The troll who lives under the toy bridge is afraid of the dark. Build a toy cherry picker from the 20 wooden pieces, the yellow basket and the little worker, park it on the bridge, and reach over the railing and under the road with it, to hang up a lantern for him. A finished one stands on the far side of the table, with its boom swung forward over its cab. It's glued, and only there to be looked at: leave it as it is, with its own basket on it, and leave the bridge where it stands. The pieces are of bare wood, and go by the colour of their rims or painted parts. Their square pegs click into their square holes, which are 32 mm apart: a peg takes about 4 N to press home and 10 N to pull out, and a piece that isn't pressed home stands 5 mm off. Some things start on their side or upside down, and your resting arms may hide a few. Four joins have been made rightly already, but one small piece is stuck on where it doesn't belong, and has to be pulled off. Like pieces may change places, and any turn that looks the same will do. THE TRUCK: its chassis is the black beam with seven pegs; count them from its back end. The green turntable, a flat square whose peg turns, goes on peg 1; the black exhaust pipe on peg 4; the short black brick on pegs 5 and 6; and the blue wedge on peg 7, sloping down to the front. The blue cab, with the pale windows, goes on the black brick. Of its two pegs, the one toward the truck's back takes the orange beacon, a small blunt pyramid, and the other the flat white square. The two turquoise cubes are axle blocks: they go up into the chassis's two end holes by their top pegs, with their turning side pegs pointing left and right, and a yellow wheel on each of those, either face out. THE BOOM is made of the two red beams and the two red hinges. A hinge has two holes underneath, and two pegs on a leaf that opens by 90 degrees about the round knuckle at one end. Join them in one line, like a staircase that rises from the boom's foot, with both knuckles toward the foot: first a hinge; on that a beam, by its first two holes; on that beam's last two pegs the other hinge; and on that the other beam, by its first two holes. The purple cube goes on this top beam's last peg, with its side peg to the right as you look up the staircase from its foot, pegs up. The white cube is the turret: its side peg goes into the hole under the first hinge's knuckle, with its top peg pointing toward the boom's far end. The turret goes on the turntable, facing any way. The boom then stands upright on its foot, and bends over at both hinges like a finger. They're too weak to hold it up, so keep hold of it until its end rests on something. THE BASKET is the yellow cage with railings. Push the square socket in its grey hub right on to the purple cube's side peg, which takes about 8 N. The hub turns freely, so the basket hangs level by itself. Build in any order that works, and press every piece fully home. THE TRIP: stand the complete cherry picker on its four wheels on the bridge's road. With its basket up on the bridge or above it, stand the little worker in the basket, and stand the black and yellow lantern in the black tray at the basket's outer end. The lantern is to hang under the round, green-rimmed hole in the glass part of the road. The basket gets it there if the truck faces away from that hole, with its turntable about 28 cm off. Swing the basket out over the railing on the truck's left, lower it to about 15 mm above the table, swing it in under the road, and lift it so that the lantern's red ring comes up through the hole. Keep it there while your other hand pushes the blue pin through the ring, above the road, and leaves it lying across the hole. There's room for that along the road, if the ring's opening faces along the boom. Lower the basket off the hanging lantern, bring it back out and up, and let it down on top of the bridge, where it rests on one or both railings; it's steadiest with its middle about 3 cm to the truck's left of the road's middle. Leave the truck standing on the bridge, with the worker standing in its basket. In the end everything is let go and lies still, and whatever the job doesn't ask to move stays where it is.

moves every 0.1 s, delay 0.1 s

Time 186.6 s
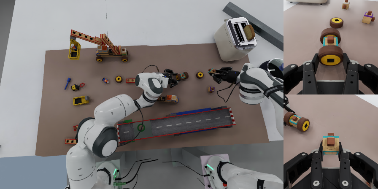C577 R619703336452571552574500568032e639601202 L570725334585548523528497404051e453646238

L499498499
L499498499500500500517
L499498499500500500517
L499498499500500500517
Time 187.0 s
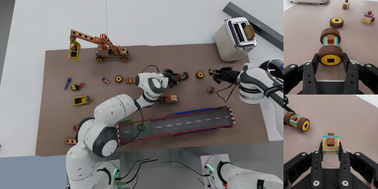C577 R619703336452571552574500568032e639601202 L570725334585548523528497404051e453646238

L499499499500500500512
hold
hold
hold
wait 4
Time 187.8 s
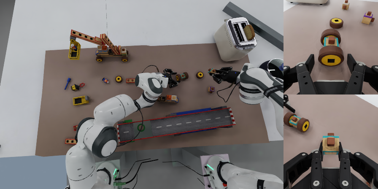C577 R619703336452571552574500568032e639601202 L570725334585548523528497404068e452646238

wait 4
R499499501 L500494500
R498499502 L500488500
R491509506 L499475500
R485520509 L499463500
R481533513500502500490 L493462498495497500500
R480544517 L488466496492495500500
